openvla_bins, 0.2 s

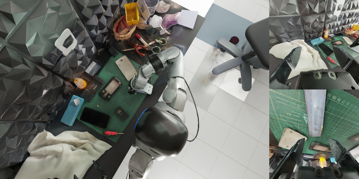R -17 -18 903, -25 10 96, -30 94 -18, 61. L -193 314 643, -58 -71 41, 80 -59 11, 82. Camera 921, 0 -19 -98

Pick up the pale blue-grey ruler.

129 128 131 128 128 128 188 128 128 128 128 128 128 255
